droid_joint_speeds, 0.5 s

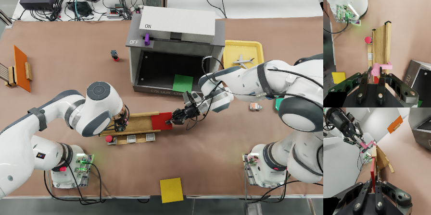R joints 60 20 -8 -143 117 115 -122, 178 -9 101, -32 88 -35, 78 4 -63, 7. L joints -19 -41 -49 -158 -36 124 -134, 150 203 208, -1 -1 -100, 100 8 -1, 26. Camera -88 16 1042, 35 1 -94, 0 -100 -1

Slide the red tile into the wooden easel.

[-0.02, 0.01, 0.01, 0.00, 0.00, -0.01, -0.01, 1.00, 0.00, 0.00, 0.00, 0.00, 0.00, 0.00, 0.00, 1.00]
